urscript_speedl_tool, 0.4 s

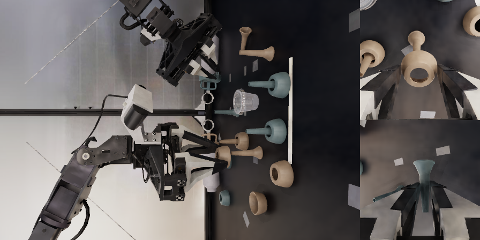R -522 146 94, -47 73 -49, 14 61 78, 9. L -406 121 -69, 0 100 -1, 87 -1 -50, 36. Camera 198, -99 14 -2, 14 99 0

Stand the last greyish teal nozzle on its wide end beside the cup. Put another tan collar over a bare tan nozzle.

speedl(in_tool([-0.008, -0.007, -0.008, 0.03, -0.34, 0.60]), a=5) # right
rq_move(255) # right
speedl(in_tool([-0.001, -0.001, -0.001, 0.00, 0.00, 0.00]), a=5) # left
rq_move(144) # left
